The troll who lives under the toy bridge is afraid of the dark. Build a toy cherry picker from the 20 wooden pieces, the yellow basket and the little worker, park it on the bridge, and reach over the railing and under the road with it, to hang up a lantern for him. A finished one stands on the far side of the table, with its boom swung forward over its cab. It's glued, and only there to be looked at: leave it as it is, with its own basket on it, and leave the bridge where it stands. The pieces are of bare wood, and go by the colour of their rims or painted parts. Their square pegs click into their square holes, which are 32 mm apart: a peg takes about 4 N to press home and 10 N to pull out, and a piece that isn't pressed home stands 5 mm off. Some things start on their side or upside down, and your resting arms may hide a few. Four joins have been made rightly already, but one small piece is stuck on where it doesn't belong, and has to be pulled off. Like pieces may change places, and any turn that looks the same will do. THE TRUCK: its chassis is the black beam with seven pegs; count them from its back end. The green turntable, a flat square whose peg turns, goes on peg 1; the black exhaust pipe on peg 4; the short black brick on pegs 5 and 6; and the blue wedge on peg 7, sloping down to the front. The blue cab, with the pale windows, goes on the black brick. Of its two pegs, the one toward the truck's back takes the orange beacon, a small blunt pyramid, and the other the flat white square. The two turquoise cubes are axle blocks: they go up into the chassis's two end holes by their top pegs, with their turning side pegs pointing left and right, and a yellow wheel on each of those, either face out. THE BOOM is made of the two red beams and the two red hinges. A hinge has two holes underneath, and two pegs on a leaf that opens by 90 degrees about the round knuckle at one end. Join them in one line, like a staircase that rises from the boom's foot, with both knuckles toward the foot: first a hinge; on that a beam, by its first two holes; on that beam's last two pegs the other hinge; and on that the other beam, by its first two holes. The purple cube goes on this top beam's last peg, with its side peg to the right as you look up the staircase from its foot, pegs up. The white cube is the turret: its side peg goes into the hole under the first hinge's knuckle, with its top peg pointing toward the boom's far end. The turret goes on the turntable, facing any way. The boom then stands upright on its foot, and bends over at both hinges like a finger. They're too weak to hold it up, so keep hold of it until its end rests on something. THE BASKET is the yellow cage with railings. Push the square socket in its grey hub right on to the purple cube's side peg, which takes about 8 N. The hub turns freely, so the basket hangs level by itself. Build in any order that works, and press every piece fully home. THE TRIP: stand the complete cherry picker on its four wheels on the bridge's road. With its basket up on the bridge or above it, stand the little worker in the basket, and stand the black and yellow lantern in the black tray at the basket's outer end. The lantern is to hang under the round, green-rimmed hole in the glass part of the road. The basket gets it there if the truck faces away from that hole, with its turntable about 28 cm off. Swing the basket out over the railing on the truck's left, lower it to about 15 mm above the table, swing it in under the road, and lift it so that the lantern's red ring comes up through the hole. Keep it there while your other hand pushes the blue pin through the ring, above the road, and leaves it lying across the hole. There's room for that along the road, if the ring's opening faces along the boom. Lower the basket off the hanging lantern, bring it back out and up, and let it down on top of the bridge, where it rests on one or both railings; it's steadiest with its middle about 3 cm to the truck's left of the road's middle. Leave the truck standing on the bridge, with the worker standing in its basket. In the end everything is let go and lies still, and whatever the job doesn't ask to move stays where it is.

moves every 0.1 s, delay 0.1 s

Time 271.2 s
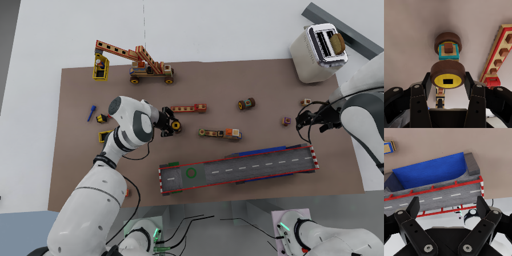C577 R613665286497597475599500490087e639597186 L484712302552585501502498600051e441603194

L499493499
L498495499
L498497499
L497499498
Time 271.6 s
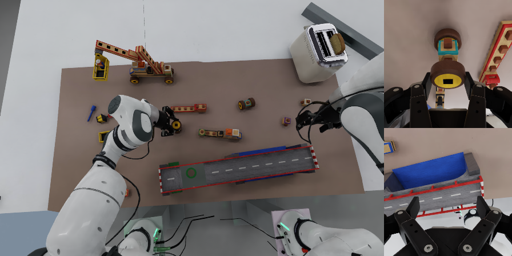C577 R613665286497597475599500490087e639597186 L484710302553585501502498600051e441603194

L497501498
L497501499
L498501499
L498501499
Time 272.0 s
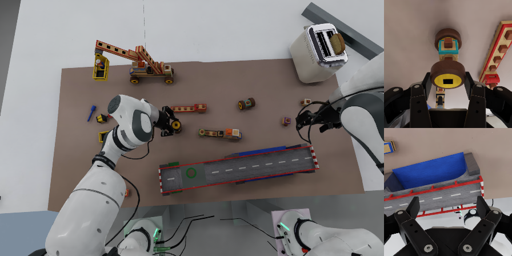C577 R613665286497597475599500490087e639597186 L484710302552585500502498600051e441603193

L498501499
hold
hold
hold
hold
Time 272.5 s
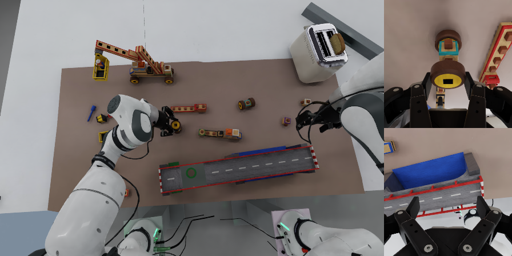C577 R613665286497597475599500490087e639597186 L484710302552585500502498600051e441603193

hold
L501500500498500502490
L502500501496501504490
L504499503492501508490
L507497508489502511490
L510497512489502511490
